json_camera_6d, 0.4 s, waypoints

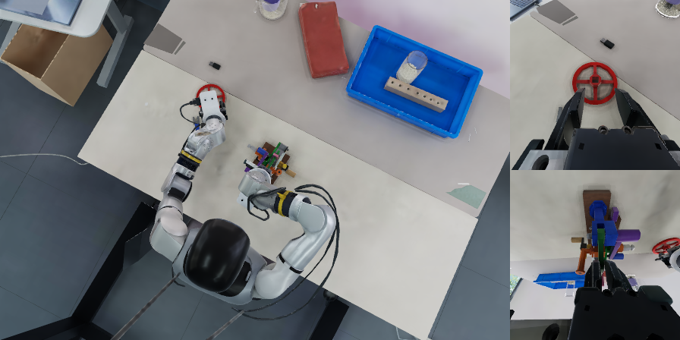R 32 3 1339, 22 -21 95, -85 -53 8, 7. L -129 -207 1479, -10 -61 78, 98 -18 -1, 43. Camera 1468, 0 -17 -98
{"right": {"position": [0.032, 0.003, 1.339], "rotation": [-0.483, 0.823, 0.297, -0.847, -0.525, 0.077], "gripper": 0.007}, "left": {"position": [-0.129, -0.207, 1.479], "rotation": [-0.146, -0.771, -0.620, 0.984, -0.179, -0.009], "gripper": 0.043}}

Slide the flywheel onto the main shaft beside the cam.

{"right": {"position": [0.033, 0.003, 1.339], "rotation": [-0.483, 0.822, 0.300, -0.847, -0.526, 0.077], "gripper": 0.000}, "left": {"position": [-0.132, -0.211, 1.478], "rotation": [-0.129, -0.760, -0.637, 0.983, -0.185, 0.022], "gripper": 0.043}}
